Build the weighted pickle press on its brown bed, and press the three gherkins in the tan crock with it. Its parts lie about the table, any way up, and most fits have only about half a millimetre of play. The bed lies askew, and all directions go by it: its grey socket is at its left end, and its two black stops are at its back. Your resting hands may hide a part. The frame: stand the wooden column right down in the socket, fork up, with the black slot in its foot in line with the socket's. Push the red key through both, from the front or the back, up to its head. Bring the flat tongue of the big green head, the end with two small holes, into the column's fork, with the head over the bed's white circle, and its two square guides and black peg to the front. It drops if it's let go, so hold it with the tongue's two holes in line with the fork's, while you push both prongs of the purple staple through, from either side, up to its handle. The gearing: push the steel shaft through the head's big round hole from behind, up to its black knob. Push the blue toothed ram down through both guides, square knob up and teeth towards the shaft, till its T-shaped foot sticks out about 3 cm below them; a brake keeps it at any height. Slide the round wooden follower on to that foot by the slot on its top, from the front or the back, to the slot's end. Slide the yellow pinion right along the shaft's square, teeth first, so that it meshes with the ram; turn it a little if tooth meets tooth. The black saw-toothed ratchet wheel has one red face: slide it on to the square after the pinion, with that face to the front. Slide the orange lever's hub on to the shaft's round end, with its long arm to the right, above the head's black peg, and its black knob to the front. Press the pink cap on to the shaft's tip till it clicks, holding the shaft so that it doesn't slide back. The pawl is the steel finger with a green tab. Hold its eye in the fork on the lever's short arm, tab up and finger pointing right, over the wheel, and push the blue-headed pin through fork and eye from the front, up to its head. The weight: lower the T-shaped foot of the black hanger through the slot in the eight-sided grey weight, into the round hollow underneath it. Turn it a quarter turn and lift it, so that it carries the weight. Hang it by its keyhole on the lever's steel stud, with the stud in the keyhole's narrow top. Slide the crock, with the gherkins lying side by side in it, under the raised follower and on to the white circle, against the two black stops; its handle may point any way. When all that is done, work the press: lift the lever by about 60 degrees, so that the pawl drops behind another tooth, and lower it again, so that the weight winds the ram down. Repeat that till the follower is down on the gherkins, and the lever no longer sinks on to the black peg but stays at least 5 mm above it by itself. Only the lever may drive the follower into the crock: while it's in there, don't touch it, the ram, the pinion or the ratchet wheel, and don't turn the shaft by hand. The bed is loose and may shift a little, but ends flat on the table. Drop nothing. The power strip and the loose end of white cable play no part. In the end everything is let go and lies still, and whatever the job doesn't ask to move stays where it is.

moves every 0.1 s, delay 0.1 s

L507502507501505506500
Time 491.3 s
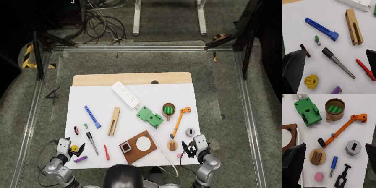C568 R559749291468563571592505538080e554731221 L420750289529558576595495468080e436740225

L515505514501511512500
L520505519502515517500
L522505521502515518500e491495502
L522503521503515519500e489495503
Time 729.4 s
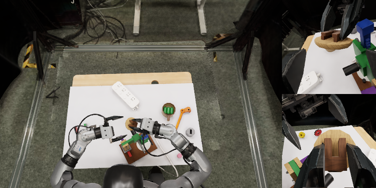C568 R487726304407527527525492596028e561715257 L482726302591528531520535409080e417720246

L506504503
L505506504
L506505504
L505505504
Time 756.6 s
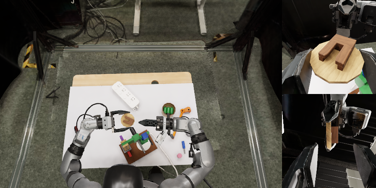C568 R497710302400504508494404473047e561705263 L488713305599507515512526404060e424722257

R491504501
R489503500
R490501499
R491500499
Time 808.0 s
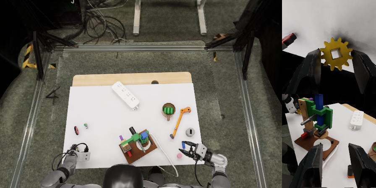C568 R547745282413525542544500590034e572705234 L404792285479586547482544412039e411711238

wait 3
R483487509502495503500 L501487502
R467475517503490506500 L502475503
R454468520503486507509 L514464511498502492490
R451469518502485507509 L525462520496502485490
R456474515501486506514 L532468521495502481490
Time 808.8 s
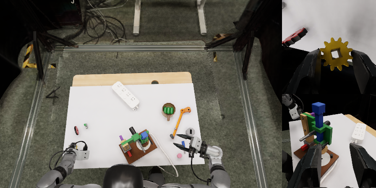C568 R535735290407516533533498594041e572703239 L407781289485588545484543411039e410706238

R461477513501487505510 L532475517495502482490
R467481511500489504506 L526479514496502485490
R467481511501489504500 L524478514497502485490
R467480512501489504500 L523477514497501485490
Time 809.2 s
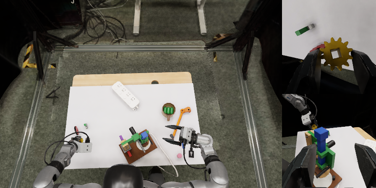C568 R523726295403510521521498598051e570703245 L418774294505591540490541409039e410701240

R467480512502490504500 L521477514497500486490
R468479512501490504500 L522476514497501486490
R467479512502490504500 L522476514496501485490
R468479512502489504500 L524476513497501485490
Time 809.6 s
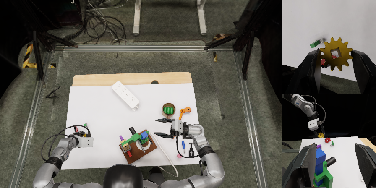C568 R512718300401503510510496599051e567704252 L425768298520591535495537407039e410701242

R466484511502492503500 L527474514497501483490
R463487509501493502500 L529471514496501482490
R471492505501496500500 L523475512498501485490
R483495501501497500500e493507507 L523474511498501484490
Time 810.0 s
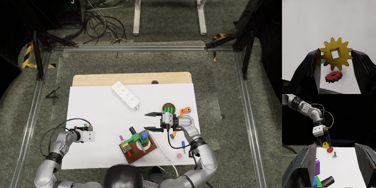C568 R500714304400500502502496600051e563706259 L434761302537588530500533405039e411702245

R493498498e497506501 L527471511497501482490
R495495498503498500500 L523474512498500485490
R496494498503498500500 L524473510498500484490e504508507
R496495498503498500500 L526471509497501483490e505509508
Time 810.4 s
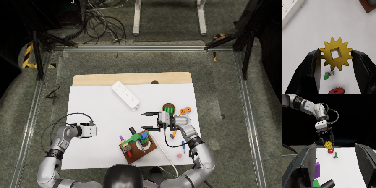C568 R500715304400500503503497600051e562708260 L441755304551582526504527404039e412704248

R496494498503498500500 L522473510499501485490
R496494498503498500500 L522471509498500485490
R496494498503498500500 L526469508497501482490
R496494498503498500500 L523473507498501485490
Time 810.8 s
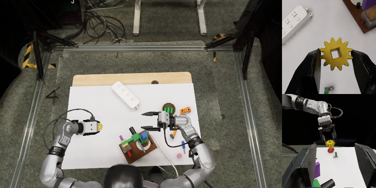C568 R500715304400501503503497600051e562708260 L450747306566572521507522403039e413706250

R496494498503498500500 L523472506498501484490
R497495499 L526469504497501482490
R498496499 L523472504498501485490
R498496499 L523471503498500484490
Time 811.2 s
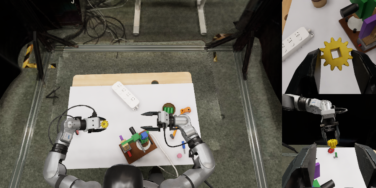C568 R499714304400501502502496600051e562707260 L458740308578560517509516402039e415708253

R498496499 L526468503497501482490
R498496499 L524471502498501484490
R498496499 L525469501498502484490
R498497499 L527467499498502482490
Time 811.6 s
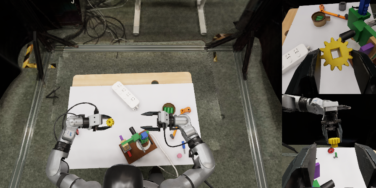C568 R499714304400501502502496600051e562707260 L465734308586548514511509401039e416709255

R498497499 L523471500499502485490
R498497499 L524470498498501484490
R498496499 L527466498497501482490
R498497499 L524470497498502484490
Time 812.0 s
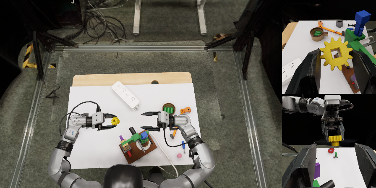C568 R499714304400501502502496600051e562707260 L474727308594532511511503401039e418711256

R498497499 L522471496498502484490e506509504
R498497499 L521471496499502485490
R498497499 L522470495499502484490
R498497499 L513477497500501490490
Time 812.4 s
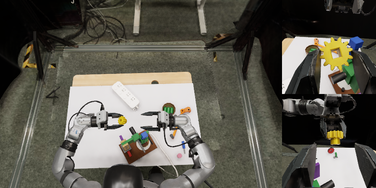C568 R499714304400501502502496600051e562707260 L481720306598517509509498400039e420713258

R498497499 L511480496500501491490
R498497499 L511482495500501492490
R498498499 L512481495500501491490
L510483495500501492490
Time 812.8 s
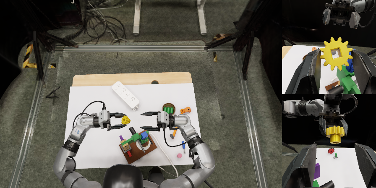C568 R499714304400501501501495600051e562707260 L484717305599510508509495401039e421715258

L508484496500501493490
L507485496500501493490
L507485496500501494490
L507485496501501494490
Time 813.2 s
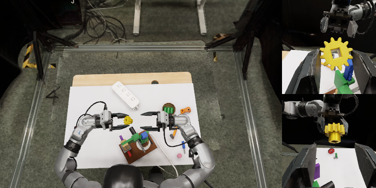C568 R499714304400501501501495600051e562707260 L487715305600504508508493401039e421716258

L507486496501501494490
L505488497501501495490
L503489498501501496490
L501490499502501497490
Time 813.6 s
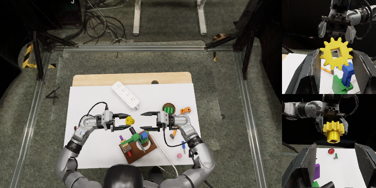C568 R499713304400501501501495600051e562707260 L488713304600501508508492401039e422716258

L501491499502501498490
L501491499
L501491500
L501491500
L501491499
L501491499
L501491499
L501491499
L501491499
L501492500
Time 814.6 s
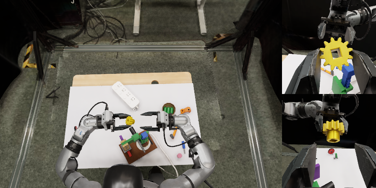C568 R499713304400501501501495600051e562707260 L488713304600501507508492401039e422716258

L500493500
L500493500
L500494500
L500494500
L500494500
L500494500
L500494500
L500494500
L501495500
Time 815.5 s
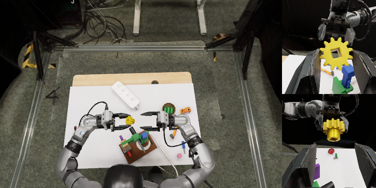C568 R499713304400501501501495600051e562707260 L488712304600501508508493401039e422716258

L501495500
L501495500
L500496499
L500496499
R498501501 L500496499
R495501501499499500500 L500496500
R493502502498499499500 L500496500
R493504502497500499500 L500497500
R493505502 L500497500
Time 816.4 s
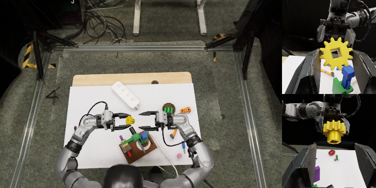C568 R496713304400500499499495600051e561708261 L488712304600500507507493401039e422716258

R492504501 L500498500
R492503500 L500498500
R492503500 L500498500
R492503500 L500498500
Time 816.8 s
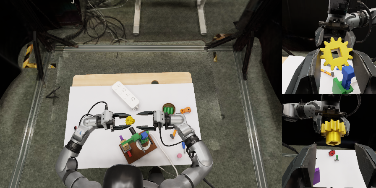C568 R494713304400500500500496600051e560708262 L488712304600500507507493401039e422716258

R491502500 L500498500
R492502499 L500498500
R492502499
R492503500
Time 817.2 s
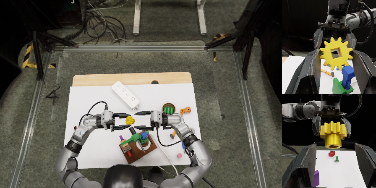C568 R491713304400500500500496600051e559708263 L488711304600500507507493401039e422716258

R491502500
R492502500
R495503499
R498503499
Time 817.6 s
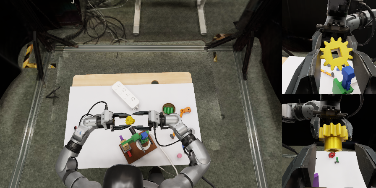C568 R489713304400500500500496600051e559709264 L488711304600500507507493400039e422716258

R499502499500499499460
R499502500500499499460
R499502500499500499462
R500503500499500500477
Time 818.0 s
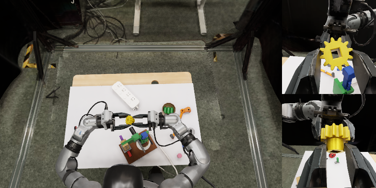C568 R488713304400501499499496600023e558709264 L488711304600500508508494401039e422716258

R500503500499500500477
R500503500499500499477
R500503500
R501503500
R500503500
R500503500
R501503500
R500503500
R500503500
R500503500
R500503500
R501503500
R501503500
R500503500
R500503500
R500503500
R500503500
R501503500
R501502500
R500502500
R500502500
R500502500
R500502500
R501502500
L501499500500500500520
L501499500500500500520
L490500499500500500517
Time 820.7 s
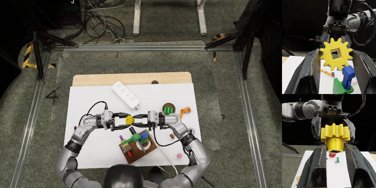C568 R488715304400502499499498600023e559709264 L489711304600499507507494400055e421716258

R501497501 L477502501
R502485497494503503490 L469513504500499504500
R504474492487505504490 L467522508501499507500
R502475491488503504490 L477521508501499507500
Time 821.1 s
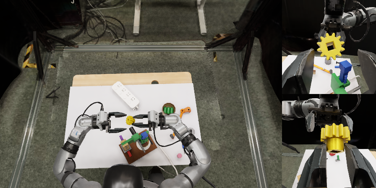C568 R490712304400502503503502600023e560707263 L481713303600500504504494400057e420715257

R499482490488502504490 L489529510501499510479
R500487491488503504490 L498538510501500512479
R503485490486504504490 L502545512502501515487
R503488488486504504490 L501548512502501516468
